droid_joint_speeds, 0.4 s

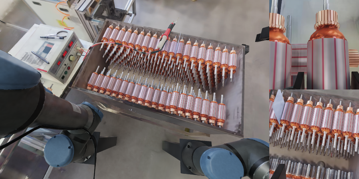R joints -73 -53 -112 -76 81 15, 373 -375 484, 51 -2 -86, -3 -100 1, 88. L joints -26 -88 -148 -9 95 -11, 276 620 124, 10 41 -91, 97 -25 0, 54. Camera 82 -8 793, 34 7 -94, 8 -100 -4

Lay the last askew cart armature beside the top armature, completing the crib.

[0.00, 0.00, 0.00, 0.00, 0.00, 0.00, 0.00, 0.00, 0.13, 0.04, -0.17, 0.00, 0.00, 0.39]
